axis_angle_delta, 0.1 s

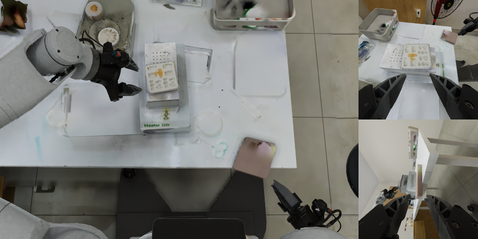R 170 -249 16, 81 58 -8, -4 -9 -100, 38. L 432 143 184, 10 -58 -81, -99 -17 -1, 52. Camera 93 26 1042, 26 0 -97, 1 -100 0

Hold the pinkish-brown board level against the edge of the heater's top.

right position: 0.2 0.1 -0.1; rotation: 0.81 -0.47 -0.33 1.5; gripper: 3.8
left position: 0.2 -0.1 -0.1; rotation: 0.59 0.46 -0.66 0.1; gripper: 5.1
